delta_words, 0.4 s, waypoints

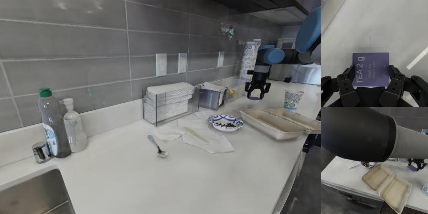R 597 284 937, 0 100 -1, 99 0 -12, 63. Camera 341, 0 35 94, 100 0 0

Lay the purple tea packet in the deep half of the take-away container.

R left 56 up 50 near 124 cw 31 close 10
